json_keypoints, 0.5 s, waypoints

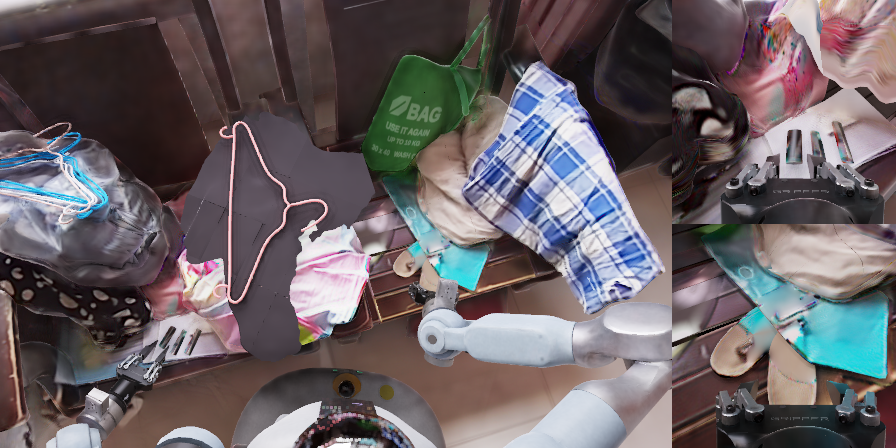R 394 -202 26, 49 -6 -87, -11 -99 1, 74. L 196 454 24, 75 -26 -61, -33 -94 0, 30. Camera 132 20 1319, 30 2 -95, 7 -100 0
{"right": {"points": [334.7, -195.0, 129.9, 399.1, -155.5, 25.4, 388.3, -249.2, 26.0]}, "left": {"points": [105.7, 484.7, 96.9, 187.3, 430.0, 23.5, 203.8, 477.5, 23.6]}}

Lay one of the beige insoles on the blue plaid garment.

{"right": {"points": [340.8, -197.2, 113.9, 404.3, -156.0, 9.3, 394.8, -250.6, 9.5]}, "left": {"points": [105.4, 484.0, 96.7, 187.1, 429.3, 23.3, 203.5, 477.3, 23.4]}}
